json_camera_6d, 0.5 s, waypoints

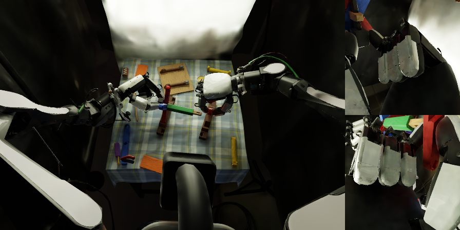R 131 -10 776, -27 92 29, 94 31 -11, 12, tips 45 91 65, 45 53 70, 24 75 6, 38 73 -9, 50 73 -26. L -44 -49 790, 96 21 -19, 27 -85 45, 16, tips 39 -93 70, 39 -50 72, 23 -73 11, 38 -73 -4, 48 -73 -18. Camera 755, 1 -50 -86
{"right": {"position": [0.131, -0.010, 0.776], "rotation": [0.193, -0.247, 0.949, 0.943, 0.312, -0.111], "gripper": 0.012, "thumb": [0.045, 0.091, 0.065], "index": [0.045, 0.053, 0.070], "middle": [0.024, 0.075, 0.006], "ring": [0.038, 0.073, -0.009], "little": [0.050, 0.073, -0.026]}, "left": {"position": [-0.044, -0.049, 0.790], "rotation": [0.068, 0.483, 0.873, 0.272, -0.851, 0.450], "gripper": 0.016, "thumb": [0.039, -0.093, 0.070], "index": [0.039, -0.050, 0.072], "middle": [0.023, -0.073, 0.011], "ring": [0.038, -0.073, -0.004], "little": [0.048, -0.073, -0.018]}}

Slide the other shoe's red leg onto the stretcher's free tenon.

{"right": {"position": [0.132, -0.012, 0.777], "rotation": [0.197, -0.252, 0.947, 0.943, 0.314, -0.113], "gripper": 0.027, "thumb": [0.045, 0.094, 0.066], "index": [0.046, 0.050, 0.071], "middle": [0.024, 0.075, 0.006], "ring": [0.038, 0.073, -0.009], "little": [0.050, 0.073, -0.026]}, "left": {"position": [-0.043, -0.050, 0.788], "rotation": [0.053, 0.483, 0.874, 0.273, -0.849, 0.453], "gripper": 0.000, "thumb": [0.039, -0.093, 0.070], "index": [0.039, -0.050, 0.072], "middle": [0.023, -0.073, 0.011], "ring": [0.038, -0.073, -0.004], "little": [0.048, -0.073, -0.018]}}
